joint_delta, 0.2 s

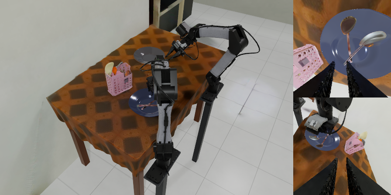R joints -8 69 54 -47 -58 -93, 275 -204 220, 38 80 -46, 85 -10 52, 23. L joints -56 107 83 -51 -14 63, 265 -5 99, 34 -8 -94, -83 45 -34, 30. Camera -258 837 983, 40 -61 -68, -84 -55 0

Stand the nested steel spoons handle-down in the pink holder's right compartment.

R500500500500500500501 L479486473444509605501
